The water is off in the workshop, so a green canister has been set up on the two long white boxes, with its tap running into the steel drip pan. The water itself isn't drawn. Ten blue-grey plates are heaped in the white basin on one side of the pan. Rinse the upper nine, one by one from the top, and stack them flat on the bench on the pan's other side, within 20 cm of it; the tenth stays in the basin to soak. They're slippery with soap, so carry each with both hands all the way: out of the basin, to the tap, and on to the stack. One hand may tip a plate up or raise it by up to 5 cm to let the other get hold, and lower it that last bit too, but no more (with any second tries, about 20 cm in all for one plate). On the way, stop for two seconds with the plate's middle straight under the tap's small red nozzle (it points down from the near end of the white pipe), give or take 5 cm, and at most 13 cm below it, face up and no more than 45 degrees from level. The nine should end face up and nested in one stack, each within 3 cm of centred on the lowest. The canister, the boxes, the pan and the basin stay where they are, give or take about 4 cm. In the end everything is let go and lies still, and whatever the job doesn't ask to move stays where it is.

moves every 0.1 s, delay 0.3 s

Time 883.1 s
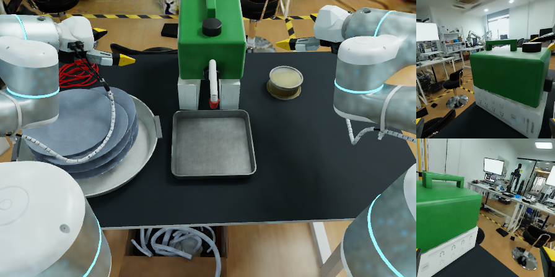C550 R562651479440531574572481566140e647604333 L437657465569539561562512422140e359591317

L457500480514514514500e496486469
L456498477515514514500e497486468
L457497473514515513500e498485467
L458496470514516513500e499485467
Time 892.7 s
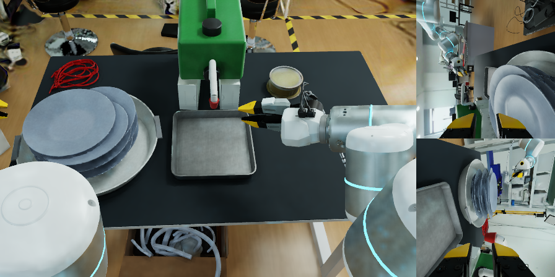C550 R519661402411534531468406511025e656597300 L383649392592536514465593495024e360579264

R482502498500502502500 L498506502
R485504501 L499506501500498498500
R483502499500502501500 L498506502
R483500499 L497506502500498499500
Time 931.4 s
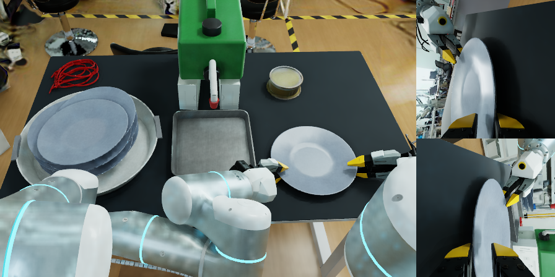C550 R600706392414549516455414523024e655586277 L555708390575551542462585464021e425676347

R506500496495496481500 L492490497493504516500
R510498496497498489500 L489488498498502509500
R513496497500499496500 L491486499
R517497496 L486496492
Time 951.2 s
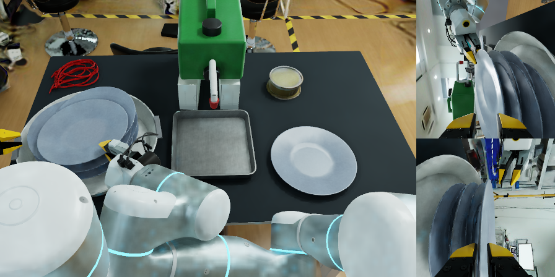C550 R432680389424534555474406522008e548692325 L381674392588522542479597492026e361585259

R500498498504500508500 L510501504
R503504497504500507498 L514501504
R503505497502500504498 L511499503
R502502499 L509500503
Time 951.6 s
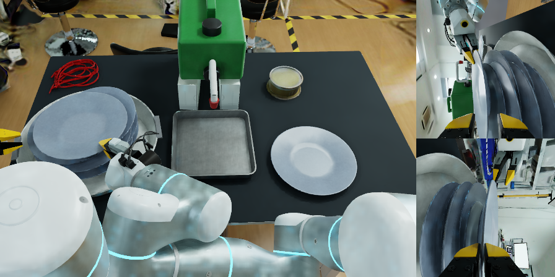C550 R432677390422528556479404518004e550692323 L382675392588523542479597492028e361585259

L508501504
R501497500 L510501504
R500497500 L511501504
R500497500 L510500504
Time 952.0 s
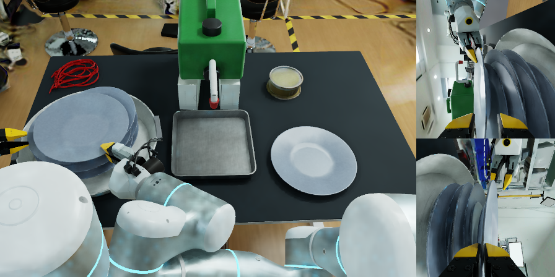C550 R433679389421523557483403516004e556695317 L385675393588523542479597492028e361585259

R500497499 L508500504
R500498499 L507500504
R500497500 L506500504
R500498500 L506499504
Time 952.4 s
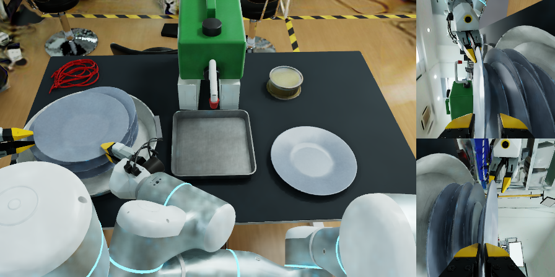C550 R433679389421523557483403516004e556695317 L388676394588522542479597492028e360586260

R500498499 L506499503
R500498499 L506499503
R500498499 L506500503
R500498499 L505500503
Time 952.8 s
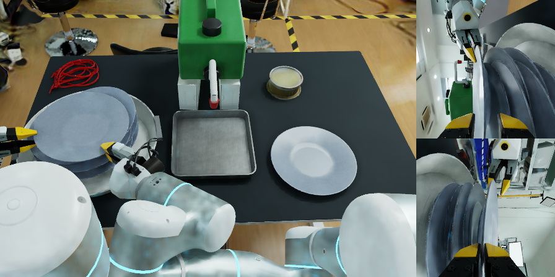C550 R433679389421523557483403516004e556695317 L390677395588522542479597492028e360586260

R500498499 L505500503
R500498500 L505499503
L505499503
L505499503
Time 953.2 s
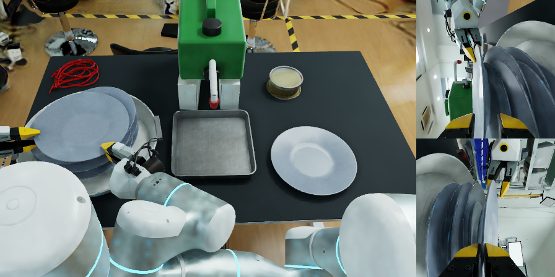C550 R433679389421523557483403516004e556695317 L391677396588522542479597492028e360586260

L505500503
L505499503
L504499502
L503499502
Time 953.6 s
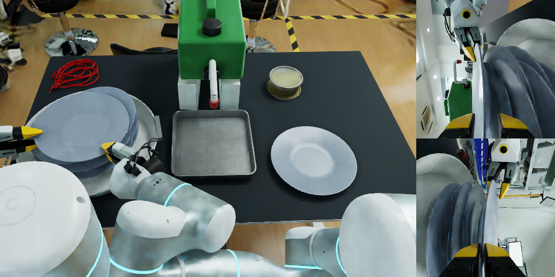C550 R433679389421523557483403516004e556695317 L393677396588522542479597492028e360587260

L501499502
L501499501
L501498501
L501498501
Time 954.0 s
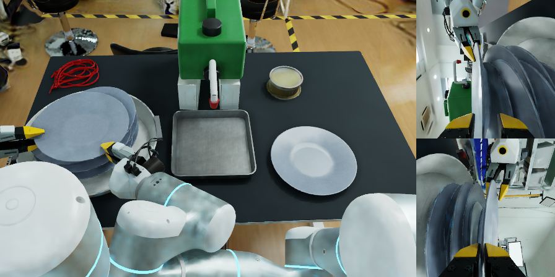C550 R433679389421523557484403516004e556695317 L394677397588522542479597492028e360587261

L500498501
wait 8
L500500500500500500472
L500500500500500500472
R500499500 L500500500500500500485
L500499500
R506498500 L506497500
R512496500 L512496501
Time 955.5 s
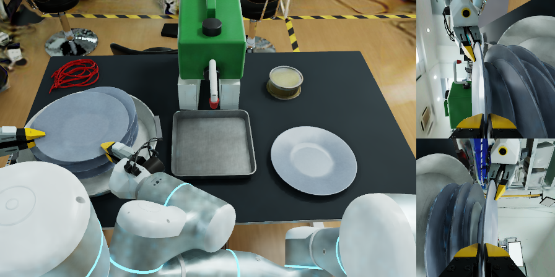C550 R433679389421523557484403516004e556695317 L394677397588522541479597492004e360587261

R515495500 L516495501
R515495500 L515494500
R514495500 L515494500
R515495500 L515494500
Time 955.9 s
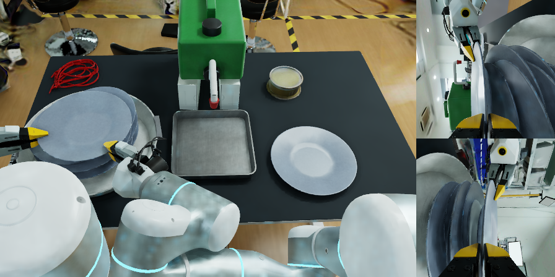C550 R435678389421523557484403516004e558694318 L397676397588523541479597492004e360586260

R515495500 L515494500
R515495500 L515494500
R509497500 L510495500500500499497
R510497500 L510496500
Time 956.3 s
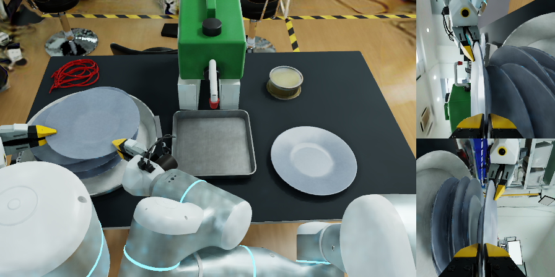C550 R441676389421523557484403516004e563694320 L402675398588523541479597492004e361586259

R513498500500500499497 L512497500
R516497500 L516496500
R515497501 L516496500
R515497501 L516496501500500499497
